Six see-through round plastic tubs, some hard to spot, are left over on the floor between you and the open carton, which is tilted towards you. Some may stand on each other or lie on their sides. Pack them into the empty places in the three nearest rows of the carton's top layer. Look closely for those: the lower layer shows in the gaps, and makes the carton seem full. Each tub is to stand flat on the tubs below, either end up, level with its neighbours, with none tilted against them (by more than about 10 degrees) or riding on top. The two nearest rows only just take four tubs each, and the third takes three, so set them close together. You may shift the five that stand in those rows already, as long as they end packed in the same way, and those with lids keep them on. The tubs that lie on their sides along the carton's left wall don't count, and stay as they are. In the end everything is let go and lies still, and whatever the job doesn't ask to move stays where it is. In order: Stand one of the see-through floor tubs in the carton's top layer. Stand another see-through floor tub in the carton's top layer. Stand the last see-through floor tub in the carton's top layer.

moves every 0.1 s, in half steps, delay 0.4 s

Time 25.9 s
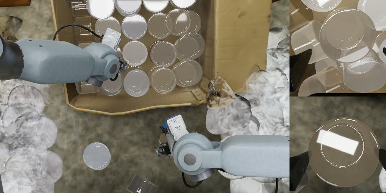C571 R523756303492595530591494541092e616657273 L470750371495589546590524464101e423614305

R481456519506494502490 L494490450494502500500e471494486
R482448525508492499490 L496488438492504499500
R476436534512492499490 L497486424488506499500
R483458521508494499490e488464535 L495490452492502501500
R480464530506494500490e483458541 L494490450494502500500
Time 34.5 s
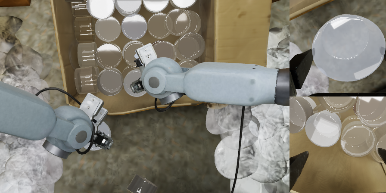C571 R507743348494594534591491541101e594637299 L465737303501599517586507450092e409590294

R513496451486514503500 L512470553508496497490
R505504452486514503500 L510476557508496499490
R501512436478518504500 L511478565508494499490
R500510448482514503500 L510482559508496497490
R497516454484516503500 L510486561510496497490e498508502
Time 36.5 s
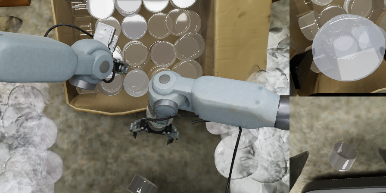C571 R506757299487596477598509482101e599657288 L475724358501591542594513469092e415591298

R490528449478520506500 L517504567506496500490
R497526458482516503500e503544458 L518504555
R497528456482516501500e502554448 L514504553
R488528449480518503500 L514508551502498498490e513532511
R490528451482514503500 L513506545e509532509
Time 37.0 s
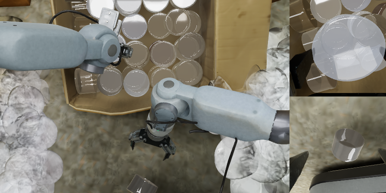C571 R503764287479591464594508466101e599666281 L478725372500589546595514473092e420596301

R495524464488512503500e499538456 L508510531
R496522470490510501500e497540452 L508510526
R496518468490508503500 L508508522
R494514476494506502500 L505506518
R499510486e496520472 L505504514e496520502
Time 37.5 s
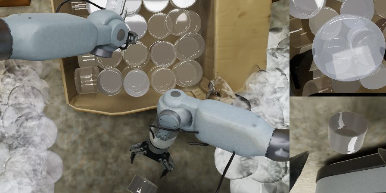C571 R502770277473585456589504454101e599675271 L480727383500588547596513475092e425602304

R501510488496502500500e492524471 L505506510e494522500
R495508488 L503506508
R497510490496502500500 L501506508
R499508492 L503504508
R499508492e494516478 L504506506
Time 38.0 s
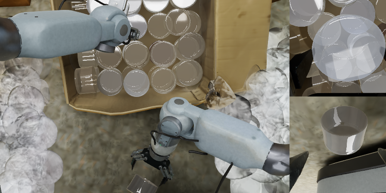C571 R501774272470583453586503450101e598681264 L482729386500588547596513475092e426605305

R497508492498502502500e492518474 L505506508
R495506492 L502504506e494518500
R500504498 L502502504e492514499
L500500500
hold
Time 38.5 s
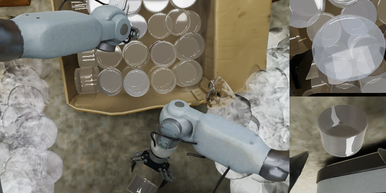C571 R501777270469582452586502449101e597684260 L482730388500588547596513475092e426608306

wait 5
R502518498 L502502506
R504538498 L503504510
R506552496 L505510512
R506556496e473522482 L505516510
R504552496e470524480 L503518510
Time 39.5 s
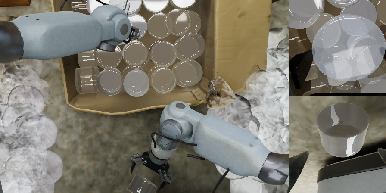C571 R501778270468582452586503448101e596686258 L482731388500588547596513475092e426610306

R502548496 L501518510e500526502
R502536500 L501520510e500528502
R504528500 L501520508
R502516498498500498475 L499520510502498500490
R502508496498500498475e491508491 L501520512
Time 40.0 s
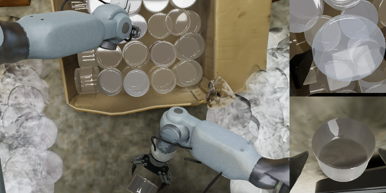C571 R501791269468582452586503449101e591690256 L482734391500588548596514474092e428613306

R502502498500500500481e495508488 L499530514502500502490
R500500500500500500486 L497536520502498504490
R502486502512492499486 L497536518
R502474506526484496486 L499530516502500502490
R499472508530480496490 L497522514
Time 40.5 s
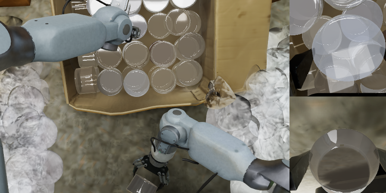C571 R501794269469581451586502448090e589691255 L482739394499587549596514476092e429618307

R490478505530478498490 L501520510
R495484510530478498490 L500510506500500500514
R497484514530480498490 L500506502500500502510
R495486518530480496490 L502496496500500500508
R495486518530480496490e509486517 L501490492
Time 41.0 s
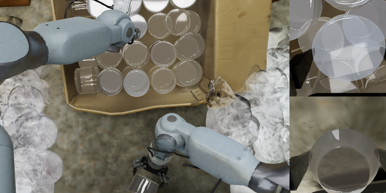C571 R502791272477591465591508460091e592690254 L482745397498587550596516476092e433623308

R495488518530480496490e509486519 L499476486
R499488520530480496490 L503466482
R497490518530480496490 L498454470
R495490520530480496490 L493446460
R495492516526482496490 L481448453
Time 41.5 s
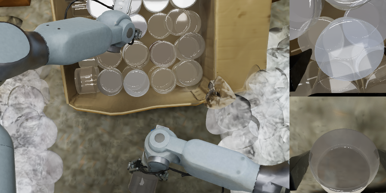C571 R501788278485598488597512480091e595688255 L481744396497587550596517477101e432621307

R495494512522484498490 L476452450500504498500
R495494510520486499490 L472460452e436468475
R499496510518488497490 L467462452498504498500e434470469
R499496512520488497490 L468464448498506494500
R499496512520488497490 L467462452498506496500
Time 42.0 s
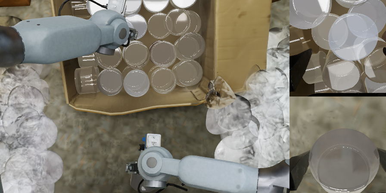C571 R500786283489599510599511499091e595687257 L477731387498586550596516476101e421612304

R496496506520486499490 L462466451498504496500
R497496508520486499490 L462464451498506496500
R498498504518488497490 L461468453498504496500
R500502504520488497490 L461468453498504496500
R498506502520486497490 L458468451498506496500
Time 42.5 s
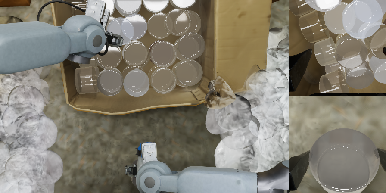C571 R500785287489596527599507513091e595687257 L467722376502587549595514473101e405604295

R500510498518488497490 L457470453498506498500
R503510490506494498490 L459472453498506496500
R506512477492498497490 L456472451500504496500
R506510477490500497490e503506486 L455472453500504496500
R506508477490500497490e503506484 L459474453498506496500
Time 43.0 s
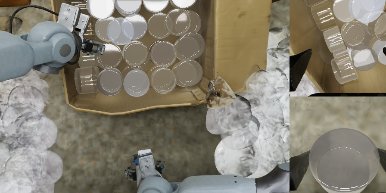C571 R499785289488590542597501525091e595687257 L456713365506587548594511469101e390598282

R510512467486500497490 L453472455
R510514465486500497490 L453474455498502496500
R508512469488500497490 L457474455
R508512473488500497490 L459476461500502498500e473492430
R507510479490500497490 L468480466e482488441
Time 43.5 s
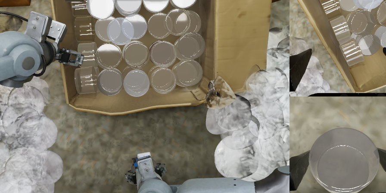C571 R500787284489593536597501526091e595688255 L443706354510588547593508465101e378596265

R505508484492500497490 L470484472
R505508486492502497490 L476488476
R505508488492502499490 L485488481
R505506490494500498490 L489490485e498482478
R503506492 L491492487e503472486
